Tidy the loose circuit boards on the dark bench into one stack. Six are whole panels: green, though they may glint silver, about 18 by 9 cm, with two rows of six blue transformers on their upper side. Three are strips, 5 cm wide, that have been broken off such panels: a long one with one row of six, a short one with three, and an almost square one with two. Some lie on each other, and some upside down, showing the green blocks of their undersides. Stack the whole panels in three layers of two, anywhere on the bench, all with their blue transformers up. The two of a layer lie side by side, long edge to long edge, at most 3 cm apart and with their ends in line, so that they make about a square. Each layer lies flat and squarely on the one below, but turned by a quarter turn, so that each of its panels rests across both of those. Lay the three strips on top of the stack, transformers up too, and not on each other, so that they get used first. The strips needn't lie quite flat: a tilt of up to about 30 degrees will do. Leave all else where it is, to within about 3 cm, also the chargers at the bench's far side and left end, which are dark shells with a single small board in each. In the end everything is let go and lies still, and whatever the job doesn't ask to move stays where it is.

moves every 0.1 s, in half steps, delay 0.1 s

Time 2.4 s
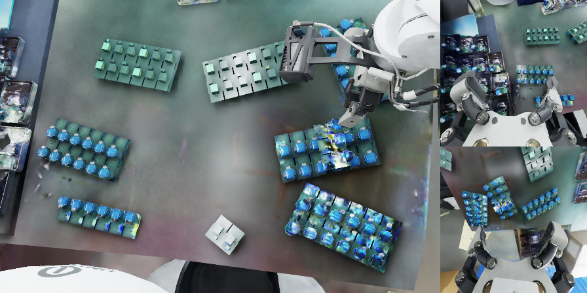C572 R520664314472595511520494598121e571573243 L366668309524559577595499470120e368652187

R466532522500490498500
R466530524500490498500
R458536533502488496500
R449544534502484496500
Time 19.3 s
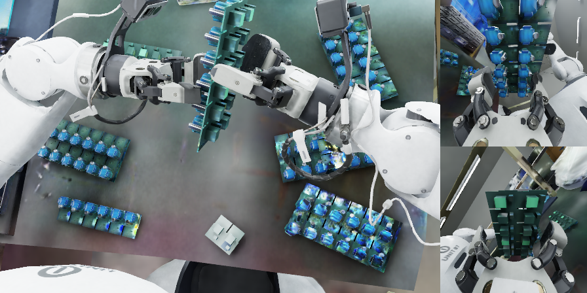C572 R480625311414483549519578560120e579593231 L477635304598494480483422440073e367646256

R558522474501498488483 L498504500502500502490
R552532472501494480483 L496510502504500504490
R540540471504490474488 L488528505509502515490
R532546470504488468500 L481542507512504523490
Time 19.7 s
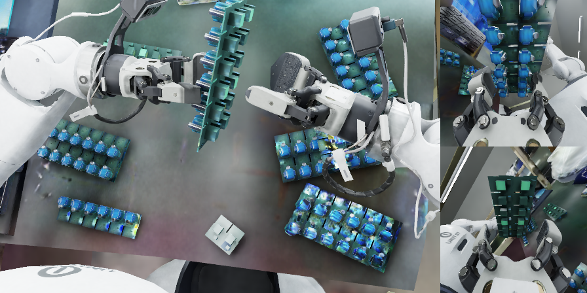C572 R490631305411493545525575562104e582596219 L477637305598496480484423439073e367646256

R526550468502486466500 L475552510514506529490
R526550470504486466500 L473560512516506533490
R526548470504486466500 L471562516518506535490
R526548470504486466500 L469562514518506535490
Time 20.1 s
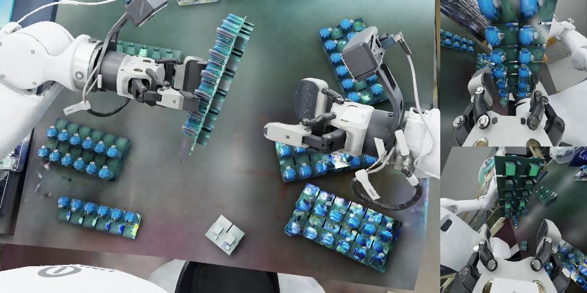C572 R495643297407515534535566567103e582599211 L472647307595519477497428431073e364642260

R524548470504486466500 L469560514518506533490
R522550470502486466500 L469562514518506533490
R520548467504486466500 L471562514520506533490
R523548466504486466500 L469562512520506535490
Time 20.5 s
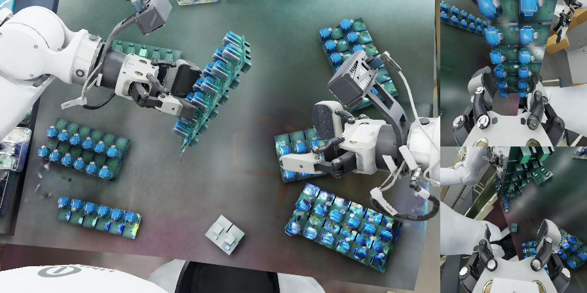C572 R500654290411538525543554572103e582601206 L466660310587544477510439422073e362637263

R521548465502484466500 L469560512518506535490
R521548465502484466500 L471558512518506533490e490472521
R521550465504484466500 L471560512518506533490e492470522
R519550463502484466500 L465564514518506535490
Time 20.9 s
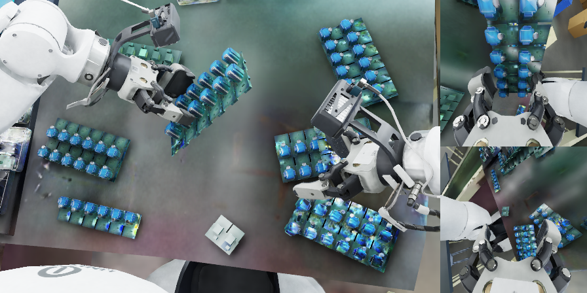C572 R505665283422560516547540578103e581603204 L460673312573566481520454414073e362634267

R519550463502484466500 L467560512518506535490
R519550463502484466500 L469560512518506535490
R519552461502484466500 L473558510518508533490
R519552461502484466500 L471560510518506533490e509482519
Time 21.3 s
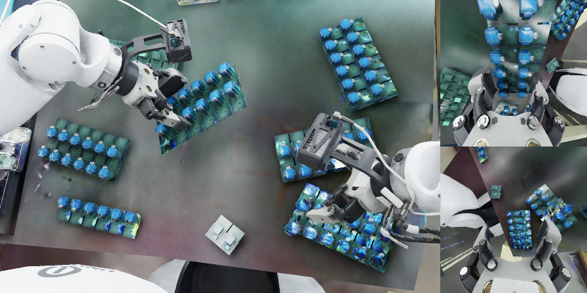C572 R510676277438578510547526584103e581603203 L453685316553584489525472407073e362631270

R515548461500486468500 L471556510516506531490e509480519
R513542465500486474500 L473548510514506529490
R508534471499488480500 L479538509510504523490
R508528476499492482500 L486530505509502517490
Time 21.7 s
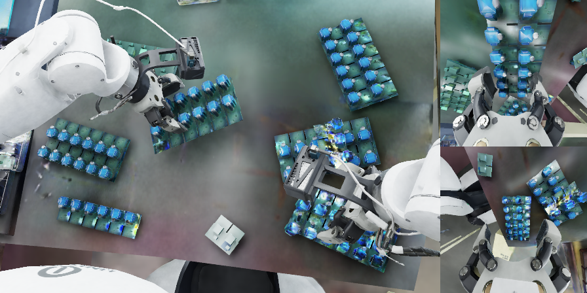C572 R514685270456589507543515589103e581602204 L448695318534594497526487404073e365628272

R505522480499492486500 L486526505507502515490
R503518482499492490500 L488522503505502512490e503484512
R503514486499494490500 L490516503505502510490e501480514
R503512486499496492500 L488512505505500508490
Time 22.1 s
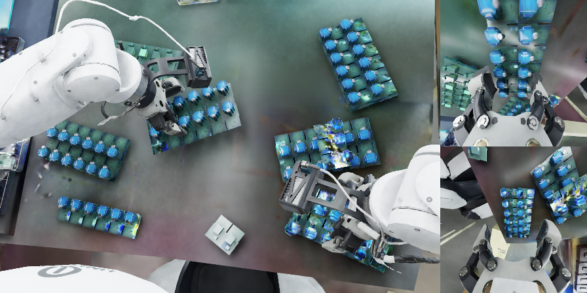C572 R516690268465593505540510591103e582601206 L446700319526597500525494403073e367627274

R501510488500496494500 L490512505504500506490
R501510490500496496500 L492512503504500506490
R501510490498496496500 L492510503504500506490
R503510490498498494500 L492510501504502506490e503486510
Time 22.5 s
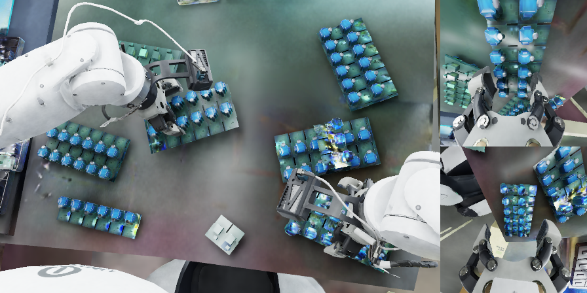C572 R517692266469595505539508592103e582601207 L444702319522598503525497403073e367626275

R503508492 L494508502502502506490e503484510
R499504492 L494504504
R498500496 L496502504
R498500496 L496502500
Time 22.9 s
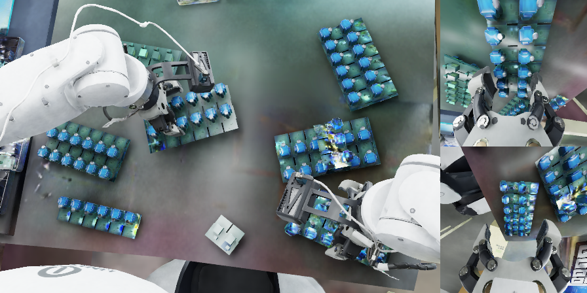C572 R517693265471596505539507592103e582601208 L444703320520598504524499403073e368624276

L496502500
L496502500
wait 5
Le497474514
Le498448526
L498498506e502434532
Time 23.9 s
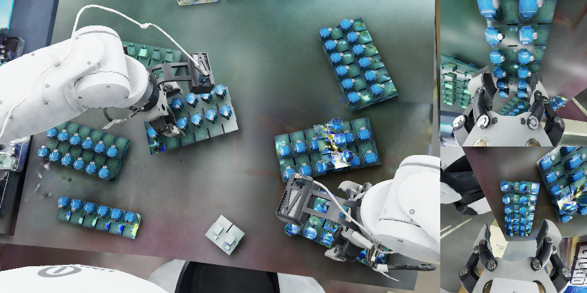C572 R517693265471596504538508592103e582601208 L444704319520598503524498403073e368621278

L496498504e508428531
L496500504e512422531
L494498506e520416531
L491498507e526410530
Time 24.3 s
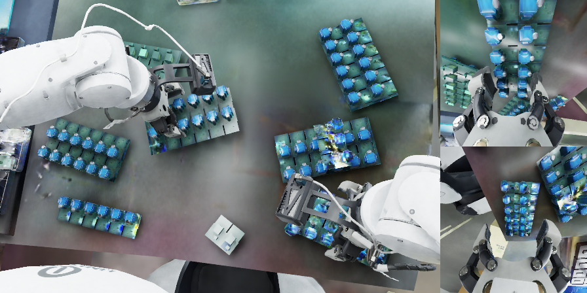C572 R517693265471596504538508592103e582601208 L445704319520598503523498403073e369610283

L487500511e532408526
L485500511e538410523
L481500513504494502490e545410519
L483498515504494502490e551412514
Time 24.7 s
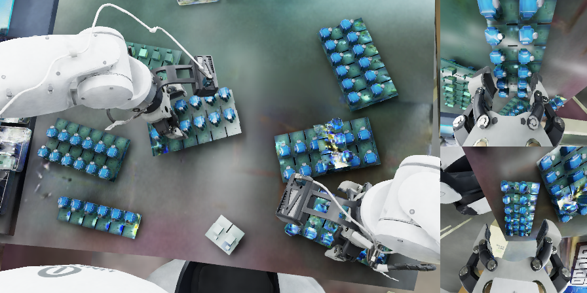C572 R517693265471596504538508592103e582601208 L446704318520598503522498403073e375598287

L485498513e559416510
L485498515e566420505
L483498517e570424501
L485496517e575430495
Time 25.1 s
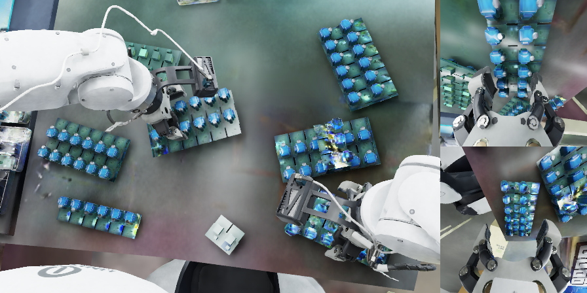C572 R517693265471596504538508592103e582601208 L445704318520598502523498403073e383587288

L487494517
L487494515
L495496510
L500498504
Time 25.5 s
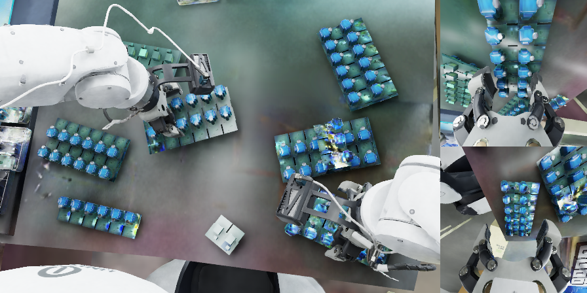C572 R517693265471596504538508592103e582601208 L444704319519598504524499403073e389581288

L500498504
hold
hold
hold
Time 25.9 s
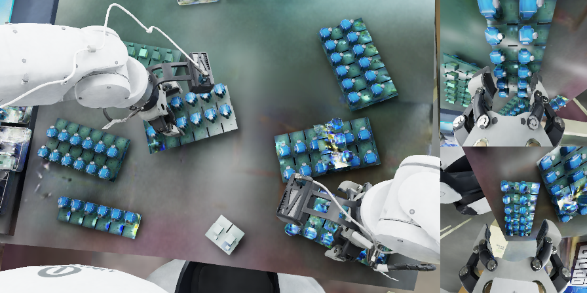C572 R517693265471596504538508592103e582601208 L444703320519598504524500403073e391579288

hold
hold
hold
R500508500 L500508500
R502516498 L500516500
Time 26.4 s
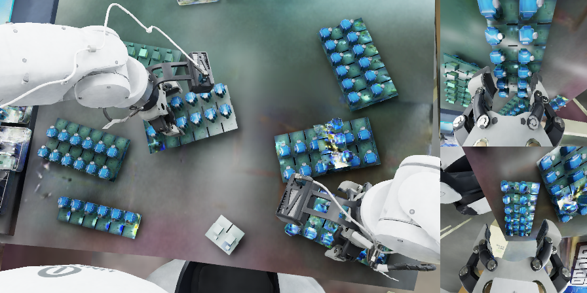C572 R517693265471596504538508592103e582600208 L444703320519598504525500403073e392580288

R508534497500504500500 L498528498
R510548495500508500500 L498534498
R511556491498506500500 L498526498
R509558491498504500500 L500518498
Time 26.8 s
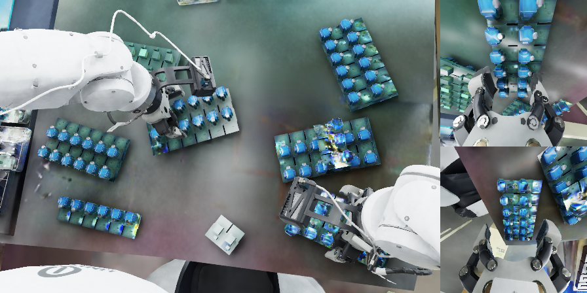C572 R518700264470595506541507591103e582600211 L444708320519598504524499403073e393583288

R508550495 L500508500500502500516
R506542496 L498504500500502500516
R504526500 L498502500500500500514
R504516498
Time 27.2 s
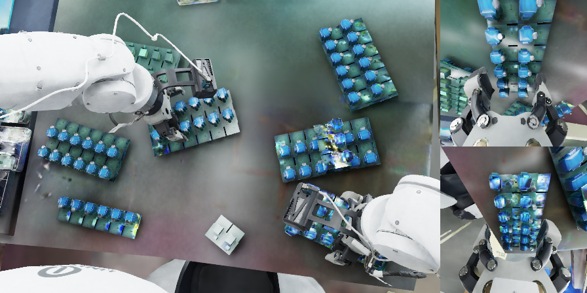C572 R518709263470595506542508590103e582598219 L444710320519598504524500403086e393584288

R502508500500500498460 L498494498
R502506502502500498460 L498486498
R502502502502500500460 L492466497500502500500
R500502500500500500460e499492512 L488450497500504500500
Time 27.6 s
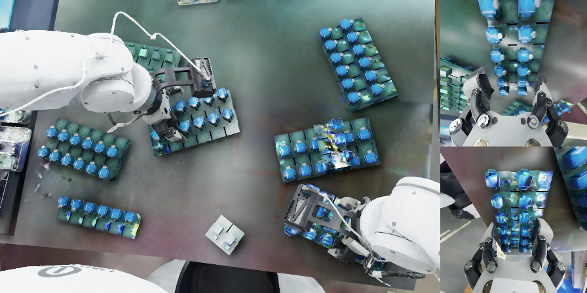C572 R519710263471596506542507590077e581598221 L443707319519598504524499403088e392582288

R500502500500500500460e499490514 L467450490500510500514
R500502500500500500460 L449456482500518500514
L457474485500512502509
R500496500 L453486485500512502500
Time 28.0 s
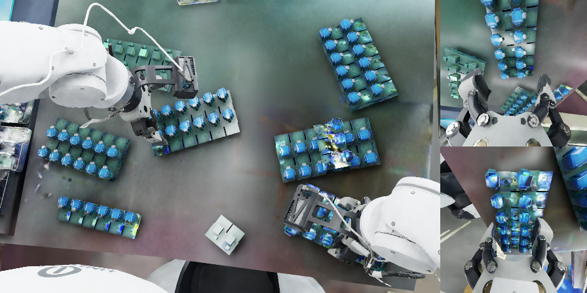C572 R519710263471596506542507590077e581597222 L437699317520598503515499401101e386573287

R500492500 L439492478500520500500
R500488502 L427492477500520500500
R500474506 L430492475498520500500
R500464504 L430492473498520502500
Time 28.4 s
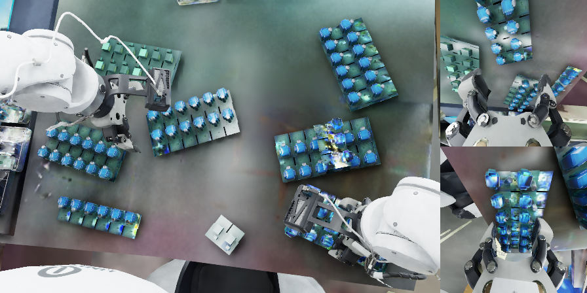C572 R519709263471596505542508590077e582597219 L425697314520598500501500400101e379568285

R495458508 L428492475500520502500
R495472510 L457496483500512500500
R495464512 L455496483498512500500
R497452508 L443494478500520500500
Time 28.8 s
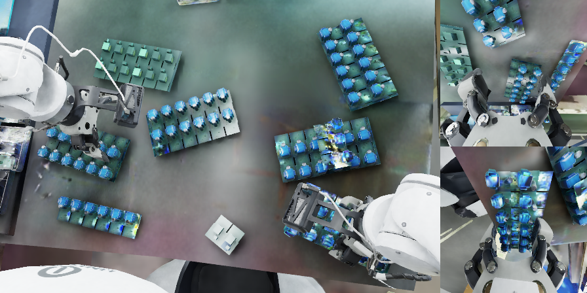C572 R519702262471596505542508590077e582600211 L414695310519598497489500401101e373565282

R493440514 L428492475500520502500
R495462514 L457496483498510500500
R481466519504494502490 L457496485498510500500
R467460520502488500490 L443494478500518500500
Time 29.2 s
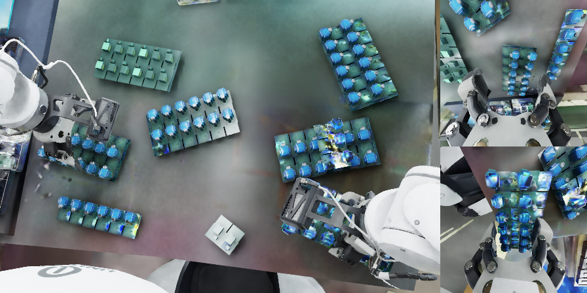C572 R518694263471596505542508590077e581603205 L403694306519598495476500403101e367562279

R472464520502490500490 L451494480500512500500
R462482523502486498490 L473496488500506500500
R444492530502482498490 L480498493500506500500
R440494528500478498490 L481498491498506500500
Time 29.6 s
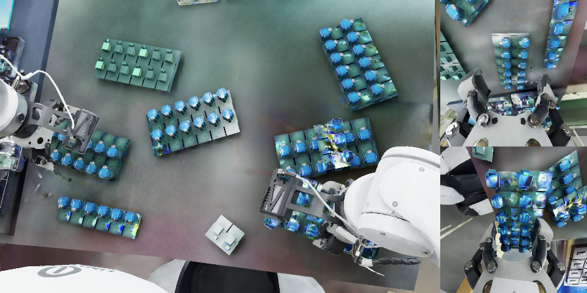C572 R510689267470595503534508594077e581596218 L395693304518598494468500405101e362560277

R442498530500478498490 L488500493
R437500534502478498490
R433502533502478500490
R456500523502486500490
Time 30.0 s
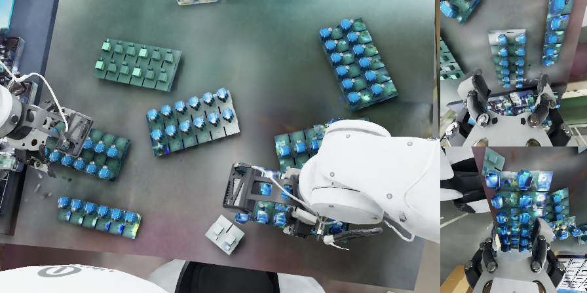C572 R497688272470595498520508598077e574586242 L393693303518598493466499406101e361560276

R456500523500488500490
R442500528500484500490
R429500537502478500490
R452500525502486500490
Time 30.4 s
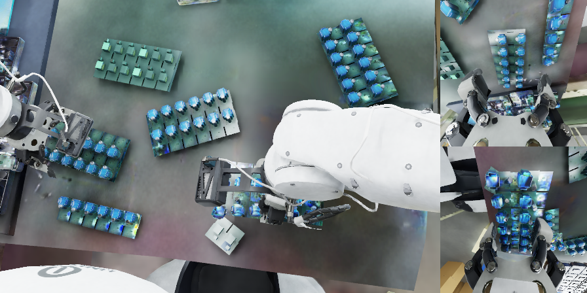C572 R486689277471596495509508599077e565584256 L393693303518598493466499406101e361560276

R452502525502486500490
R442506528500482500490
R429506533502480502490
R431516533502482502490
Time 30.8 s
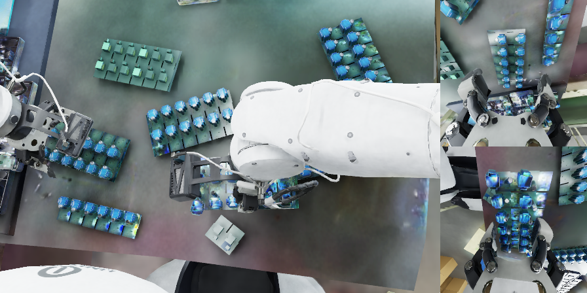C572 R476690281472596491497508600077e554584266 L393693303518598493466499406101e361560276

R436522529500482502490
R444522526500484500490e427498541
R465510518502492500490e446484526
R477510516502494500490
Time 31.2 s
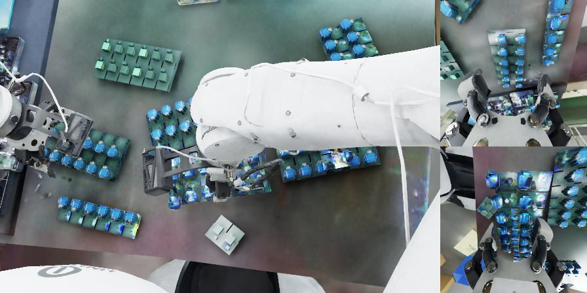C572 R465694286472595488485508599077e542586275 L393693303518598493466499406101e361560276

R475514516502492500490
R473516514502492500490
R473510510e459492513
R479506511500496502490e461484511
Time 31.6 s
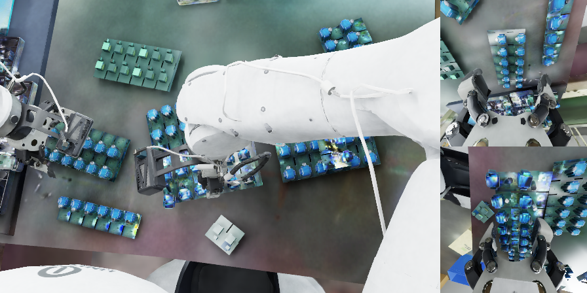C572 R460696287473595487481508598077e535586277 L393693303518598493466499406101e361560276

R487506513
R489506513502498500490
R487504507502496500490
R488504505e471488506
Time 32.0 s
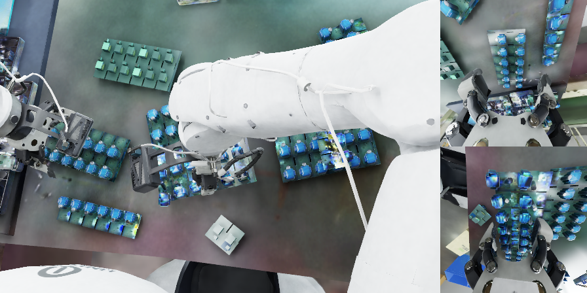C572 R458698289474595487478508597077e530585279 L393693303518598493466499406101e361560276

R485504507e468484506
R491502511502498500490
R495500510
R498500506
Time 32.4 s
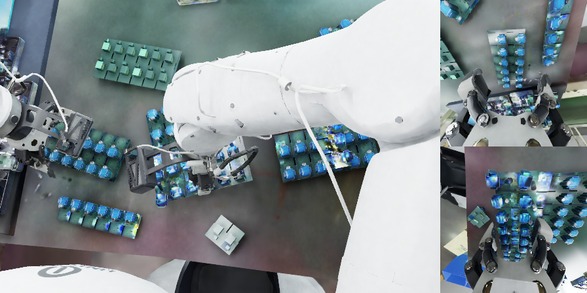C572 R456699289474595486476508597077e526583280 L393693303518598493466499406101e361560276

R498500504
R496498504
R496498504
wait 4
R498506500 L498506502
R498512502 L496514504
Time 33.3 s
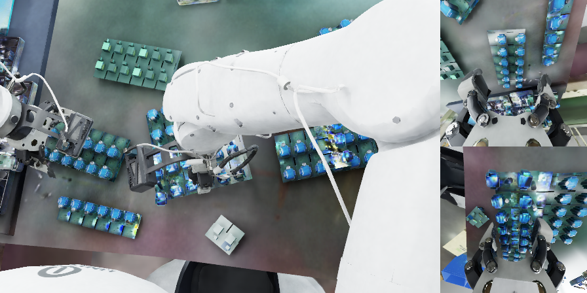C572 R456699290473595487476507597077e525584280 L393693302518598492466499406101e361561277

R500528500500502500490 L489532511
R500540500e473514506 L487546515502498500500
R502542496e467512508 L487554513
R506538498 L491556509
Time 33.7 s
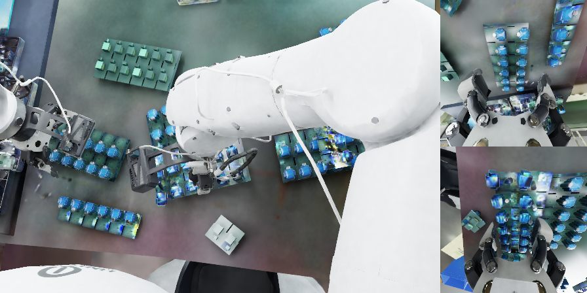C572 R455704290472595487477507597077e523586281 L391700304518598493467499406101e362566279

R506528500 L496548506
R502520498 L500540504
R502510500500502498516e476492502 L502524504
R502506498498502498516e474484502 L502514502
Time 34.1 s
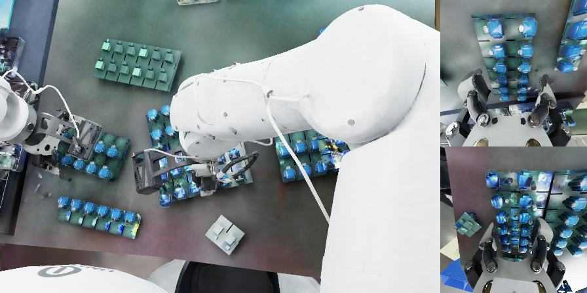C572 R455709290473595487478507597078e520588281 L390709305518598493467499406101e363573282

R506500502500498498514 L504506504500500500460
R506502502 L504504504500500500460
R504494500 L502500504500500500460
R504484500e488474497 L502500502500500500460
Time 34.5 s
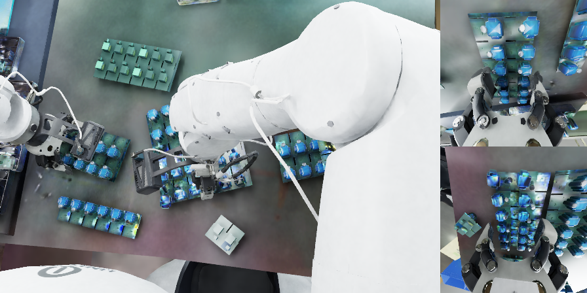C572 R455709290473595486477507597092e517585281 L390711305518598493467499406075e363575282

R508464503500502500500e494458494 L502500502502500500460
R512452505502504498500 L502500502502500500460
R527448518500514498510 L502492502
R536450529500520498510 L502484502
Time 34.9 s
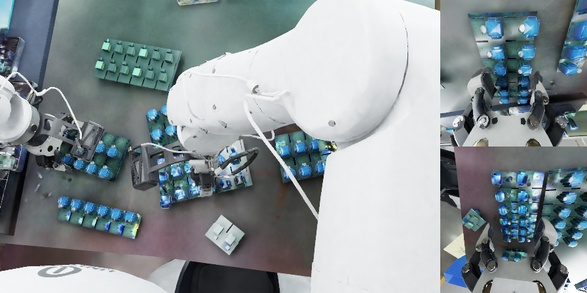C572 R457702291473595487481508598093e518579280 L390711305518598493467499406075e363574282

R549464540502526498507 L508470503500504500490
R557478542502530498500 L512462501500508500490
R548488532502524498500 L512468503500508500490
R546488531502524498500 L524466500500514500490
